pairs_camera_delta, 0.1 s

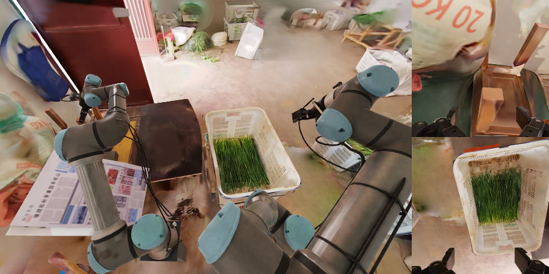R 407 -68 687, 2 20 98, -100 0 2, 88. L -812 -126 1098, -58 64 51, -26 -73 63, 88. Camera 1582, -1 -64 -77

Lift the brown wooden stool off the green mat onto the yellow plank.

L: position x=+7 y=-4 z=+14 rotation rx=-1.1 ry=-1.8 rz=+1.7
